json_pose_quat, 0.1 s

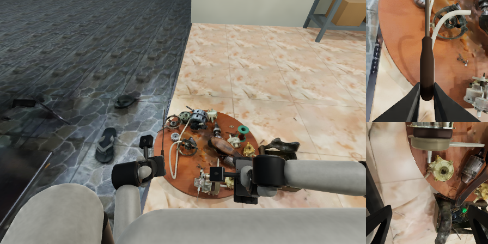R 334 -130 166, 29 -3 -96, 95 -11 29, 89. L 421 143 133, 58 -31 -75, -5 -94 34, 15. Base. Camera 65 58 744, 69 0 -73, 0 -100 -1
{"right": {"position": [0.334, -0.130, 0.166], "rotation": [0.109, 0.738, 0.658, 0.099], "gripper": 0.089}, "left": {"position": [0.421, 0.143, 0.133], "rotation": [0.174, 0.936, 0.028, 0.304], "gripper": 0.015}, "base": [0.000, 0.000, 0.000]}

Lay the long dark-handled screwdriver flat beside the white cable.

{"right": {"gripper": 0.090}, "left": {"position": [0.416, 0.154, 0.109], "rotation": [0.204, 0.938, 0.054, 0.276], "gripper": 0.000}}
